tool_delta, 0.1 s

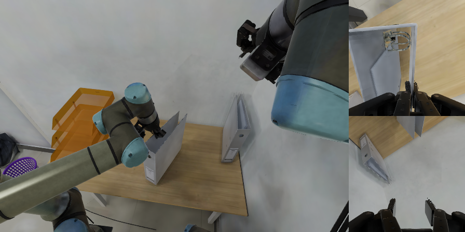R 204 202 390, 12 70 71, -77 -38 51, 50. L -61 639 477, 15 97 20, -81 0 59, 4. Camera 986, 3 73 69, 100 -4 0

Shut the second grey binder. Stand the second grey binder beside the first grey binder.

R492499488499496501501 L500500500500500500496
